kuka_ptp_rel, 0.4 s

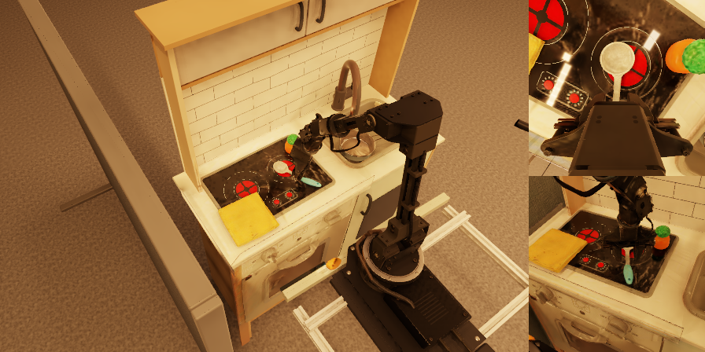R joints -2 13 35 15 32 -48, 296 4 93, 16 10 -98, 54 -84 0, 27. Camera -172 385 853, 52 -31 -79, -52 -86 0

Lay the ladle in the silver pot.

PTP_REL {A1 1.03, A2 1.80, A3 0.42, A4 -0.14, A5 -2.66, A6 0.79}
GRIP(27.9)
